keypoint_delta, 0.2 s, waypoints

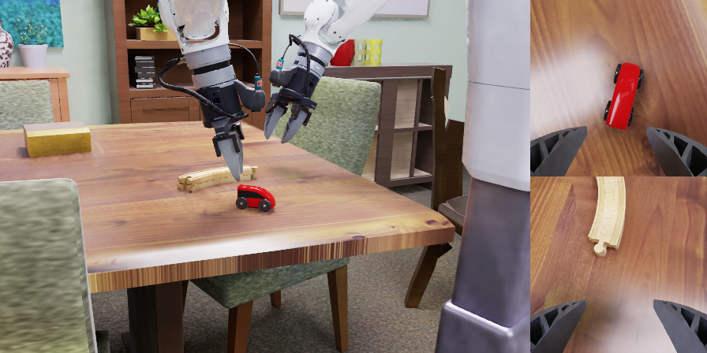R 28 234 1152, -41 87 -28, -56 1 83, 54. L -44 245 898, 26 97 -1, -3 0 -100, 46. Camera 313, 0 27 96, 100 -1 0

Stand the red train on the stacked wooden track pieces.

R500500500503500497498500504 L525497496468504500490503488
